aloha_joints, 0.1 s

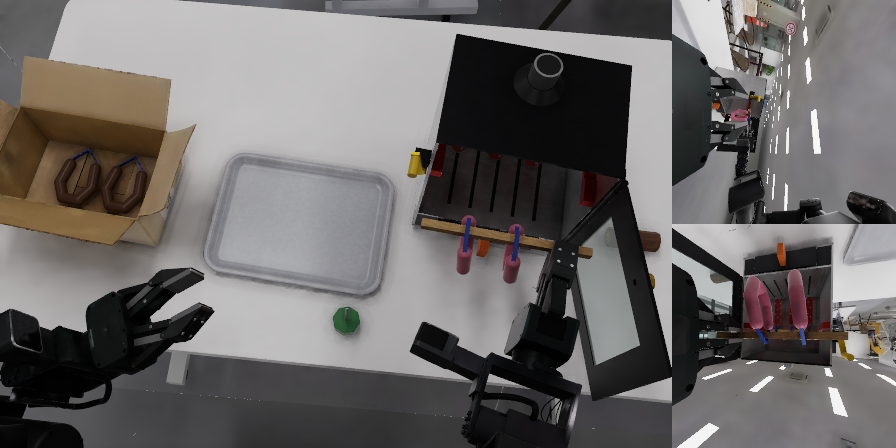R joints 3 -28 52 -109 63 65 -16, 429 -191 202, 98 -20 -2, 2 1 100, 10. L joints 161 131 90 -70 98 -80 -62, 315 209 204, 51 -79 35, -86 -49 14, 37. Camera 153 21 894, 37 6 -93, 17 -99 0
[2.817, 2.283, 1.575, -1.216, 1.702, -1.392, -1.076, 0.34, 0.044, -0.484, 0.909, -1.895, 1.103, 1.129, -0.278, 0.09]

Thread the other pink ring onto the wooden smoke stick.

[2.838, 2.283, 1.613, -1.215, 1.672, -1.375, -1.070, 0.35, 0.024, -0.439, 0.868, -1.825, 1.059, 1.092, -0.338, 0.00]
